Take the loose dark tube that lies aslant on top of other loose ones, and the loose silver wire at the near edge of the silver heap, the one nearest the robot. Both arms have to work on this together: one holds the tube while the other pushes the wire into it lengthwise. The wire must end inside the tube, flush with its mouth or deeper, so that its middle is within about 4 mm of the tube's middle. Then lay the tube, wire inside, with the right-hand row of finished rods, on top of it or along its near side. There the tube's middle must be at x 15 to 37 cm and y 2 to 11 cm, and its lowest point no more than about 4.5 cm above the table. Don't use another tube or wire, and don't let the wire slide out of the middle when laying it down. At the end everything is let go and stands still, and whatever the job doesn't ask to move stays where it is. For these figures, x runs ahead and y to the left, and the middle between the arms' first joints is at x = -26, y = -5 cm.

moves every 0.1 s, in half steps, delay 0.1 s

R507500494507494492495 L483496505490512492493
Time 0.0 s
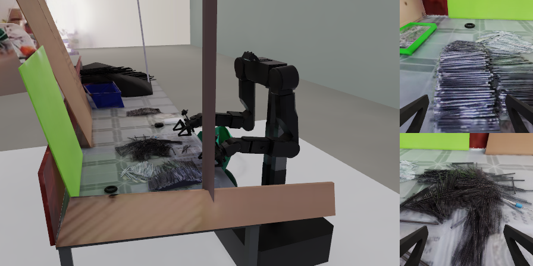C520 R463681747414539467465500593099e572676799 L503680639414538467464499593099e618676671

R511496487514488486494 L463488508481522487492
R510484484517484489490 L452480504478528485487
R507474475516482491494 L443476505478528485492
R507472469514480490491 L449484505476526485487
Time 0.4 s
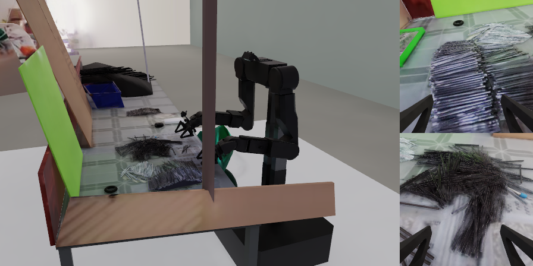C520 R467685747422554467458496591089e570675802 L497679641414544476479513597085e615675662

R508472467515480488494 L451488505476528485491
R508476471517480489491 L451488505478528484487
R508474467514480490494 L451486501478526484492
R511478470515482488491 L449484505478526484488
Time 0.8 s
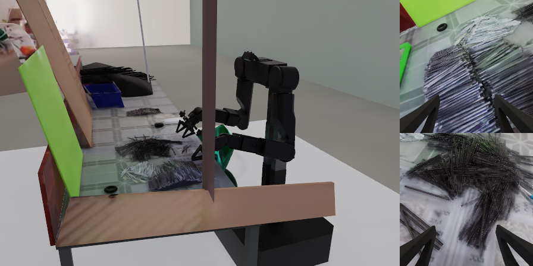C520 R470684743435568466447491584077e562675803 L489677642416552485502531595068e605671649

R511478470515482488494 L449486507478528484492
R509478469512480490491 L449486505478528484487
R508480471513480488494 L451486501478526484492
R510484474517480487491 L450488503478526484488
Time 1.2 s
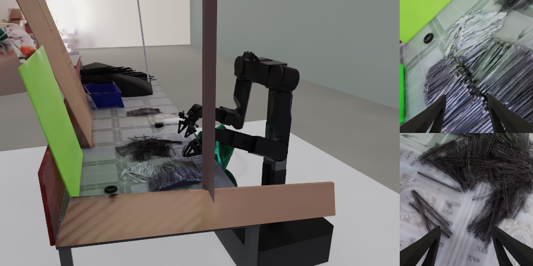C520 R473683740448579468437490577064e554673803 L480674645421561493525543586052e593664638

R508484473515480488494 L450490503478526484492
R510486472516482487491 L447502504481526482490
R509492476518482485494e434478506 L446514502479526482494
R510494472516480485491e386436556 L444526503479526482491
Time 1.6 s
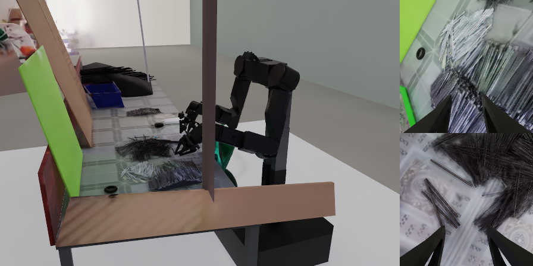C520 R477681736462588472427490567052e544670803 L471674647428570498548551572038e580656631

R506494483519482488494 L444530501477524481495
R503500497527478491491 L444532503478524479492
R509506486524478487494e369388531 L440530512480526480495
R510516484523480485493e392404505 L439528514482526480492
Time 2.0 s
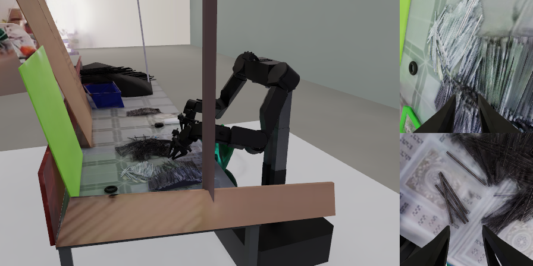C520 R479680733477595478419494558040e521655814 L461679647438578498567554551027e565646628

R504520495524480487500 L443530511480524480495
R499518502515490493500 L465520502488512487500
R503518499514492492495e459458489 L470516506491512488494
R506518496513490488495e454454485 L469520508487518489494
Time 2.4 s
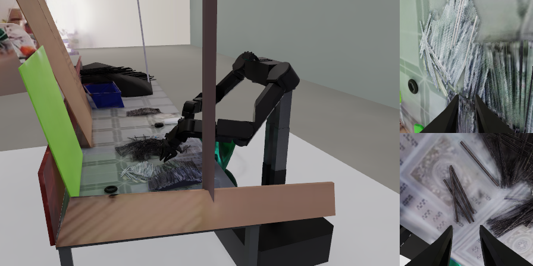C520 R482683730488598487413496548034e507643813 L453684649446584498579551534019e550636631

R491510501515488495500 L462514505485514488500
R492510504510496497500 L471500509492508493500
R504516501508496495500e472468490 L480506503494506493495
R503512497508494495500e464458487 L485512501492508493495
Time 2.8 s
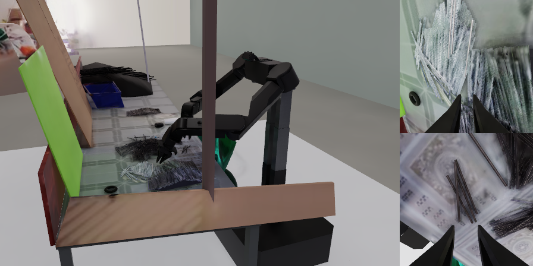C520 R482685730495600492410499544030e502637811 L448687651451587497584548523014e542629634

R490502503511492500500 L482508502492508493500
R492506505508496496500 L478498507495508496500
R500512504508496495500 L480498503493506495500
R502510501508496496500e471458485 L483502500493506495500
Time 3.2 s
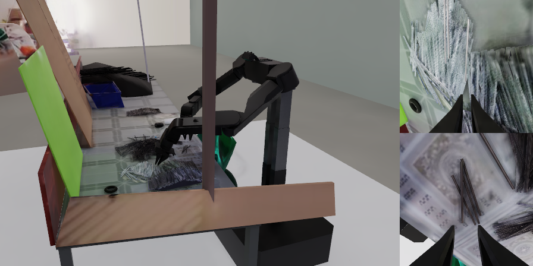C520 R482686730498600497409500540030e497633809 L445689651454589496587546516010e537624637

R500506496505496498500e464448482 L482502504493506495500
R489498502508494503500 L487500501495504496500
R492502510 L490494503
R498508510 L494494498
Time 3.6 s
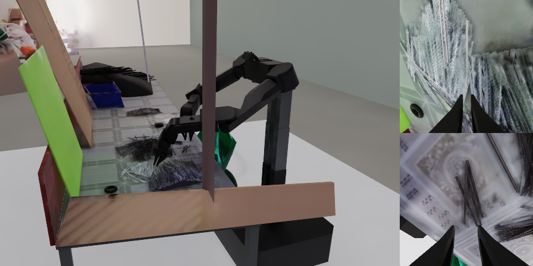C520 R483687728500600499407501538030e493627806 L443691652457590495589543512010e532621641

R499504508 L494492500
R499504508 L494492500
R496502505 L494492500
R495500502 L495494502
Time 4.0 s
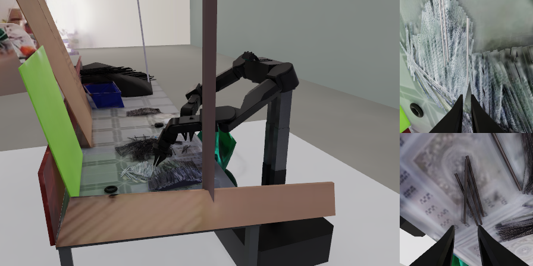C520 R483688729501600500407501538030e493627806 L443690651457590494589543512010e532620641

R497498501 L496496505
hold
hold
hold
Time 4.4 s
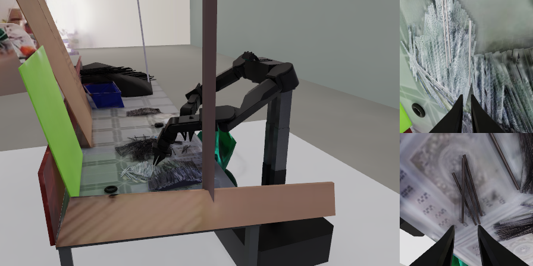C520 R482688729501600500408500538030e493627806 L443690652457590494589543511010e532620642

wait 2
R505510498500502500485 L493510502499500504500
R507520498500504500485 L488516504500498506500
R510526497500502500494e491488490 L493524508500498504500
R508522501e486478491 L502522507
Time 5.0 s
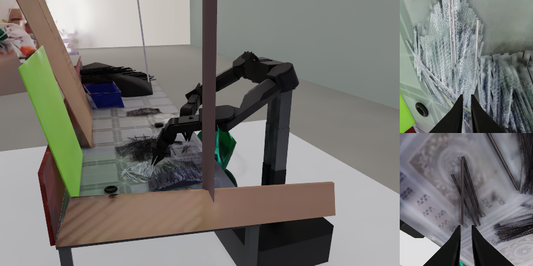C520 R483689729500600499408501540014e493626806 L440690652453588493587547512010e531620643

R502514505 L508524503
R494508500 L503524503
R501518503 L503526503
R503522503501502498500e489482490 L504526506500500500500
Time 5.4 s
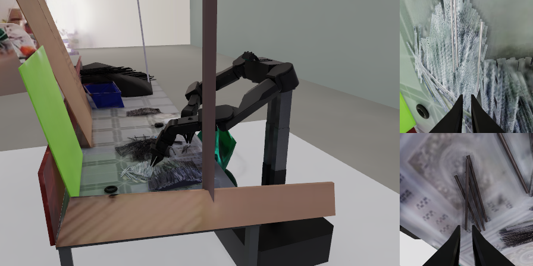C520 R484691729500600499408500539015e491624805 L439692652452588493587548512010e530620644

R506522502e486480486 L506526502
R493508506505500504500 L508520501
R491502501 L510520502
R499504502 L509516505
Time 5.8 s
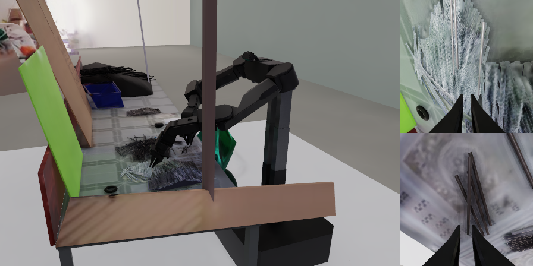C520 R485694729501600499409501540015e490622803 L438693652451587493586549511010e529620646

R497504501 L509516505
L509514505
R497504501 L509514505
L509514505
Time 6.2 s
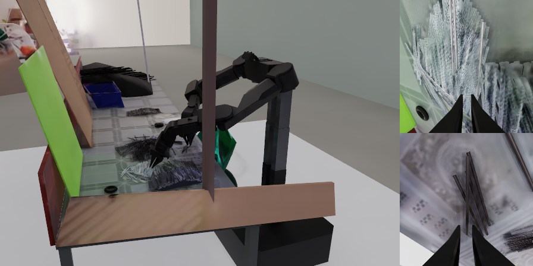C520 R484694729501600500409501541015e490622803 L438693652451587493586549511010e529620646

L507512505
R503502499 L503506503
hold
hold
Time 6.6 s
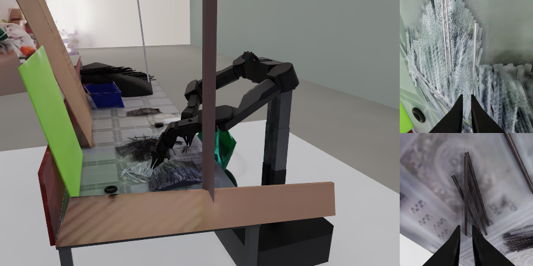C520 R484694729500600500409500541015e490622803 L439695652452587493587548512010e530621646

hold
R502504501500500500495 L501504503
R502508501500500500495 L506510502501500496500
R504512501 L506512502
R506514502e493488491 L505512498
R508516503e491486488 L503508492
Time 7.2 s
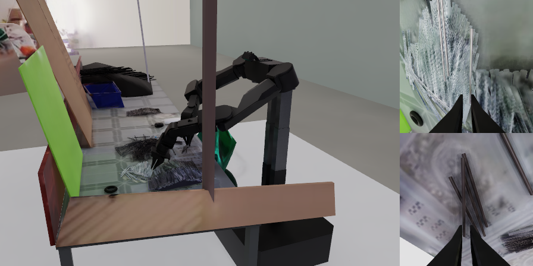C520 R483696729500600499409500541010e490622803 L439696654453588494587547512010e529621647

R502508501 L501510492
R492496493 L502512494
R496500492 L502510494
R501502492 L502508494
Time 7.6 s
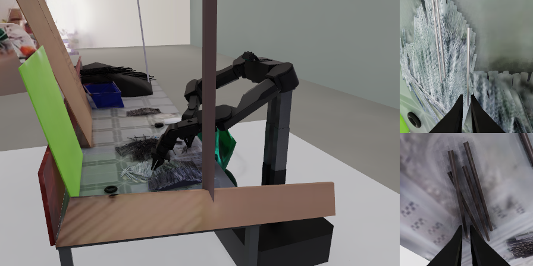C520 R484698730500600500409500541010e489621802 L439698653453588494587547512010e529621648

R502504494e492488486 L503508492
R503502492e491488488 L503508492
R500496496 L503506492
R503496492 L505506493
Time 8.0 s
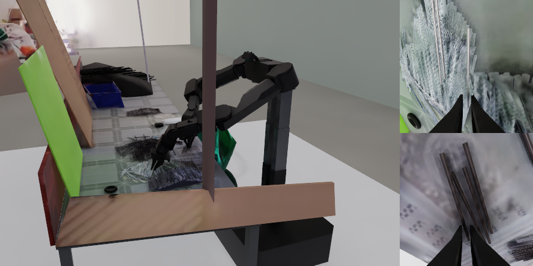C520 R484699730500600500409500541010e488619801 L439698653453588495587547512010e528621648

R503496492 L505506493
R503496492 L504506495
R502496494 L504506495
R501496496 L504506495
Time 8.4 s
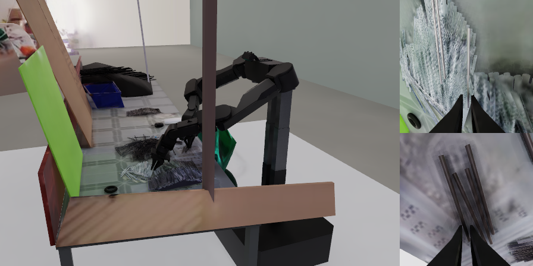C520 R484699730500600500409500541010e488620801 L439698653453588495587547512010e528621649

L504506495
L504506495
L504506495
L504506495
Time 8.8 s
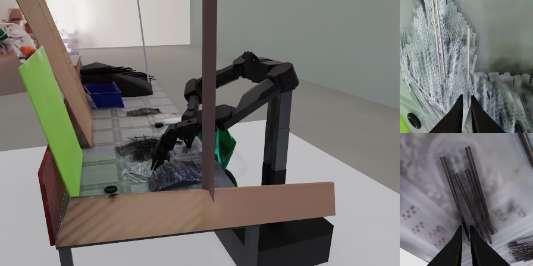C520 R484699730500600500409500541010e488619801 L439698653453588495587547512010e528621649

L504506495
R500502500 L504508495
R500504500 L504510495
R500506500 L505512493
R500506500 L505514493
R500500500 L500500500
R500500500 L500500500500500500500
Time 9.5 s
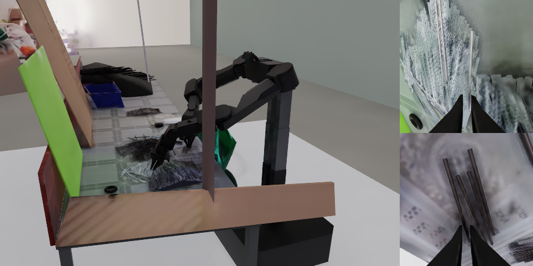C520 R484699729500600500409500541010e488619800 L438698654452588495587548511010e528621649

L499498504
hold
hold
hold
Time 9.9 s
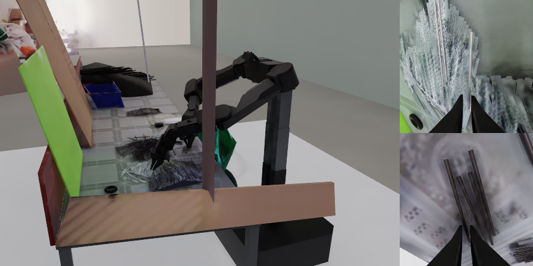C520 R484699729500600500409500541010e488619800 L438698654452588495587548511010e528621649

R500502500 L501502498
R500504500 L501504498
R500506500 L501506496
R499506502 L501510496
R499506502 L502512494
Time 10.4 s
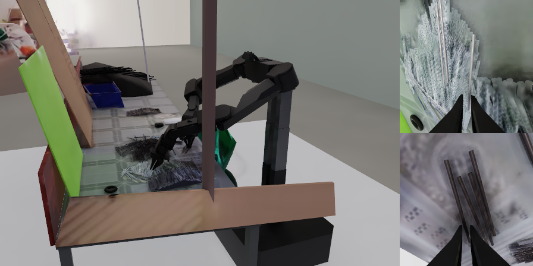C520 R484699729500600500409500541010e488620800 L438698655451587496586549511010e528621649

R499506504 L505514493
R499506502 L507514494
R501506503e497494497 L508514495
R501506503e497494497 L508514495
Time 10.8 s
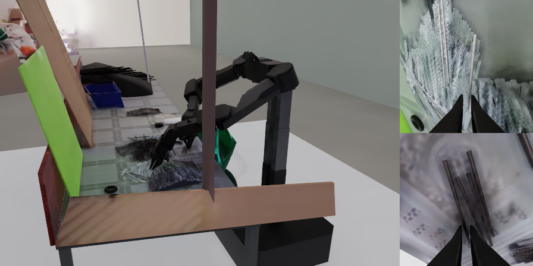C520 R484699729500600500409500541010e488619800 L437698655450587496586550511010e528621650

R503504503 L508514495
R503504503 L508514495
R501504503 L508514495
L508514495
L508514495
R501500503500494500500 L508514495
R501496503500490500500 L508514495
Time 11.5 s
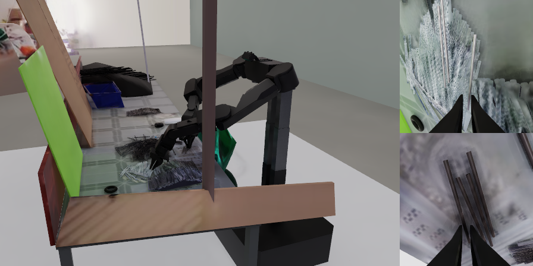C520 R484699729500600500408500540010e487619799 L437698655450587496586550511010e528621650

R502496505500482500500 L508514495
R502498507500474500500 L508514495
R495498507501478503500 L508514495497498497490
R490500509501484503500 L508514495497498497490
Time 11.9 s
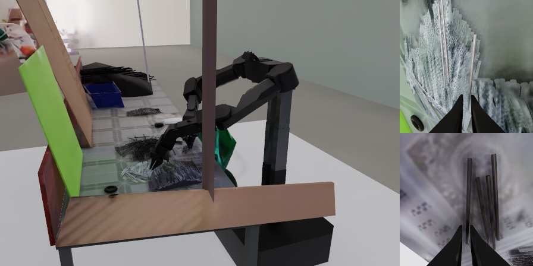C520 R486699728502600499403502526010e487617799 L438698655451587496586549511006e528621650

R490502509501492503500 L506512496
R490504509 L507512498
R491504507 L508512496
R491504507 L508512496
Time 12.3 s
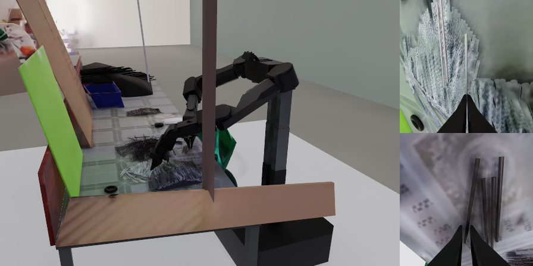C520 R486699728502600499402502520010e486616799 L437698655450587496586550511001e528621650

R491504507 L508512496
R490504509 L508512496
R490504509 L508512496
R490504509 L508512496
R490504509 L508510496
R490504509 L508512495
R491504507 L508512496
R491504507 L506506496
R490504509 L504500495
R490504509501502503490 L504486495
R490504509501502503490 L501474496
R490502509 L506460500
R490502509501502503495 L511450498
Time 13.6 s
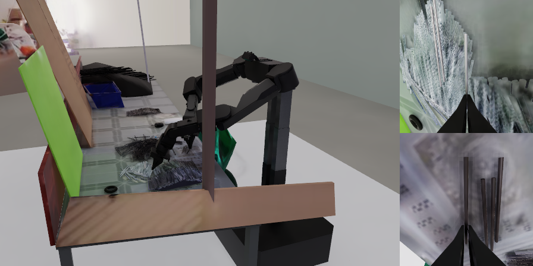C520 R486699728501600499402502519005e486616799 L439697655454588494588547511001e529621648

R491504507502502501495 L536464507505500498500
R492504510 L558482517508496490500
R490504509 L557490519507496492500
R490504509 L558488515507496492500
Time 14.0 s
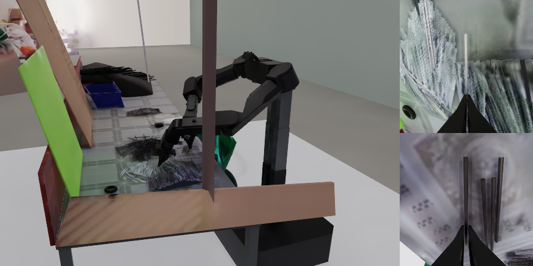C520 R486699728501600499402502519005e486616799 L449693655460592494590540515001e537627640

R490504509 L562484512506494489500
R490504511 L554482509505494491500
R490504511 L556486510506494489500
R490504509 L563488508507492488500
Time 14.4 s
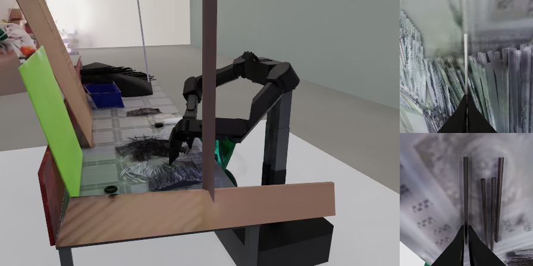C520 R486699728501600499402502519005e486616799 L463692658471596495593530520000e545637637

R490504509 L562496506504492489500
R490504509 L566500505504492489500
R490504511 L568496506505492487500e544524480
R490504509 L563494502504492489500e540506466
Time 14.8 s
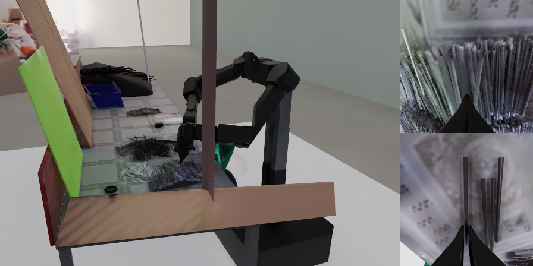C520 R486699728501600499402502519005e486616799 L477692662483598498595517527000e554646637

R490504509 L564492489496494488500
R490504509 L569494504501494485500
R490504511 L567498503499498487500e520444428
R490504511 L537492486491504495500
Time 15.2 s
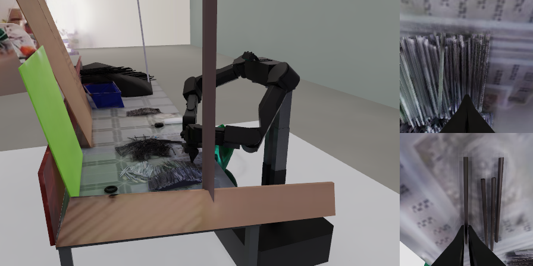C520 R486699728501600499402502519005e486616799 L492694664496600502594503534000e561644629

R490504511 L512480490495502502500
R490504509 L512486502e503472475
R490504509 L522498504502500501500e505468470
R490504509 L524498487494502498500
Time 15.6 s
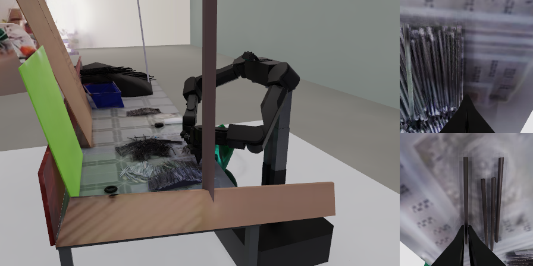C520 R486699728501600499402502519005e486616799 L499695665499600501594501534000e563640623

R490504509 L507488492
R490504509 L504486500499500502500e494468481
R490504511 L508494496e492462476
R490504511 L502488484495502502500
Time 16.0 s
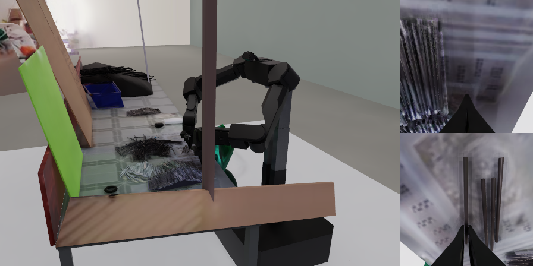C520 R486699728501600499402502519005e486616799 L504697665502600501594498535000e564637620

R490504509 L491488490
R490504509 L489496494e483466487
R490504509 L492500493e479460488
R490504511 L492492482493502502500
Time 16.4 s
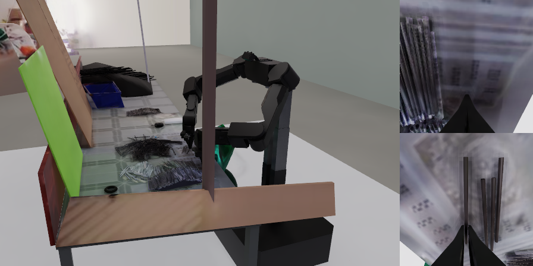C520 R486699728501600499402502519005e486616799 L504699665501600502594498535000e563633618

R490504511 L490486486
R490504509e496490500 L488486491
R490504509 L488486491
R490504511 L488486491
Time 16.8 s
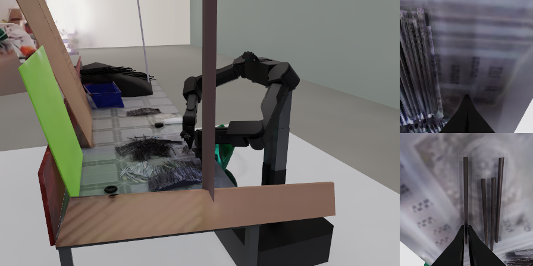C520 R486699728502600499402502519005e486616798 L505699665501600500594499534000e562631618

R490504511 L488486491
R490504509 L490488492
R490504509 L496494494
R490504511 L500498496
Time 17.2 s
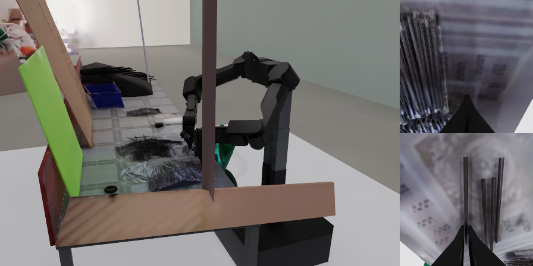C520 R486699728501600499402502519005e486615798 L503697664500600500594500535000e561630617

R490504511
R490504511
R490504511
R490504511
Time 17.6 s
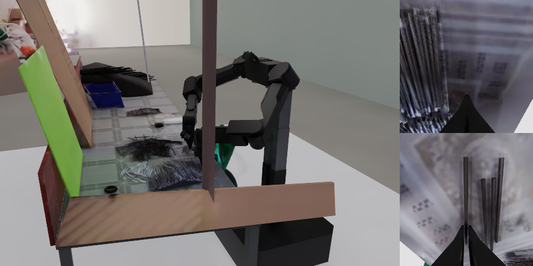C520 R486699728501600499402502519005e486615798 L503697663500600500594500535000e561629617

R490504509
R490504509
R490504509 L498480499500516500514
R490504511 L494458498500532500506
R490504511 L483444494499536502505
R490504511 L484444496499536502500e464428489
R490502509 L484460498497536503505e461432496
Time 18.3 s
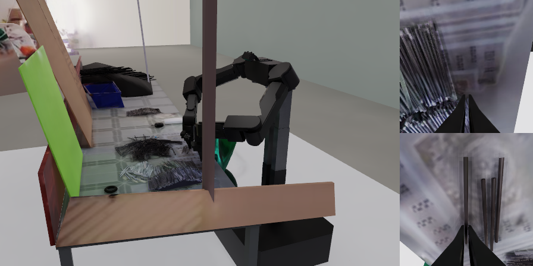C520 R486699728501600499402502519005e486615798 L502689664501600501599499513004e557623616

R490504511 L482468491492538504500
R490504511 L477486500492536504500
R490504509 L469498508492536504500
R490504509 L467500515494536504500
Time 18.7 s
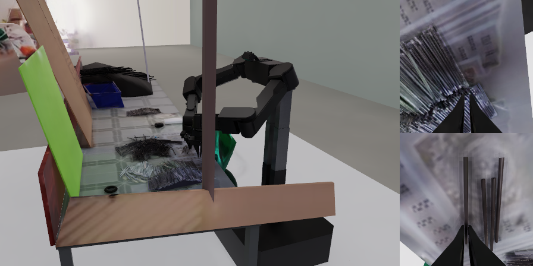C520 R486699728501600499402502519005e486615798 L499684662498600497599501485006e551614616

R490504509 L464496512494534504500
R490504511 L462492511496532505500e465488526
R490504511 L460492515496532505500e467486526
R490504511 L466488511492536505506
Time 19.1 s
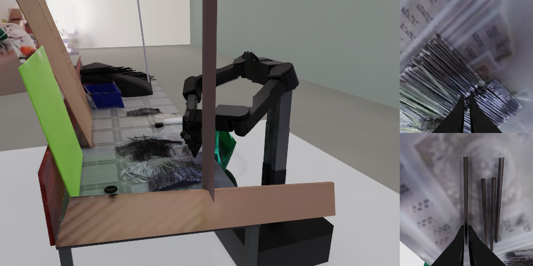C520 R486699728501600499402502519005e486615798 L493684662494600492591503459006e545613621

R490504509 L468494522496538505506
R490504509 L473492533499540504505e456428522
R490504511 L475488527492542504500e447400527
R490504511 L469486508485544505500
